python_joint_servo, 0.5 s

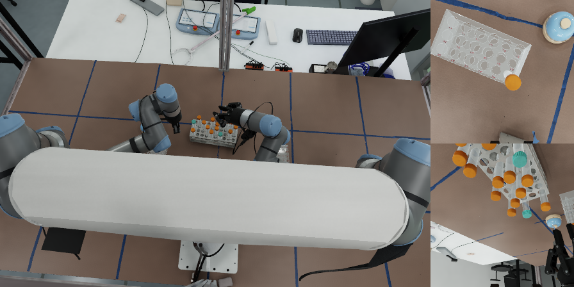R joints 33 -56 103 -40 92 203, 506 2 304, 49 68 -54, -81 58 0, 36. L joints -42 -125 -104 -83 -117 -164, 483 200 162, 3 -1 -100, 97 24 3, 29. Camera -151 -27 1394, 42 3 -91, 7 -100 0
right.servo_j([0.576, -0.982, 1.790, -0.702, 1.611, 3.546])
right.gripper.move(0.036)
left.servo_j([-0.733, -2.174, -1.811, -1.444, -2.038, -2.861])
left.gripper.move(0.029)

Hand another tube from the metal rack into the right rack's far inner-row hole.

left.servo_j([-0.687, -2.354, -1.666, -1.380, -1.997, -2.624])
